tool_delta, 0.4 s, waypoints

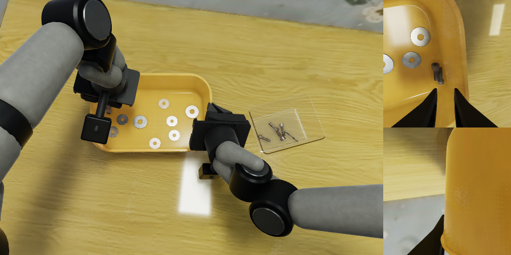R 75 591 215, -10 57 82, -99 -13 -2, 3. L -137 589 233, -26 96 4, -95 -27 13, 19. Camera 656, 6 96 28, 100 -6 0

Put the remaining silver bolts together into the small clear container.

R502498500501501500497 L499494512501500498499
